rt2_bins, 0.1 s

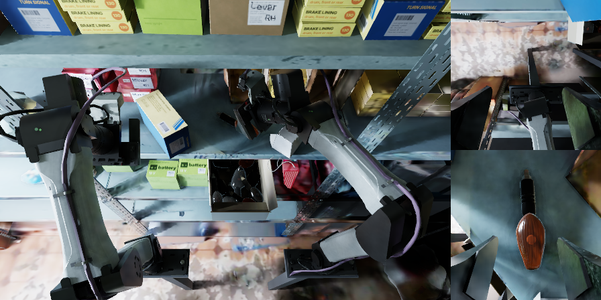R 351 -25 77, 54 62 -58, 77 -64 3, 71. L 185 290 136, 47 -2 -88, -1 -100 1, 87. Camera -119 41 679, 52 -1 -85, 0 -100 1

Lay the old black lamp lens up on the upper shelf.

0 130 127 127 127 130 129 47 128 128 128 128 128 128 0
